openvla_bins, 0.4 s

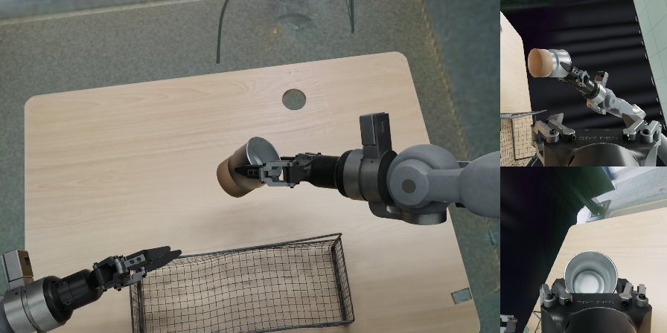R 5 -2 1007, -78 -7 63, 63 -16 76, 74. L -111 121 892, 92 -39 2, -5 -19 -98, 94. Camera 1117, 0 -37 -93

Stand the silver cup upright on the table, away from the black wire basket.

120 105 163 145 175 99 153 128 128 128 128 128 128 235
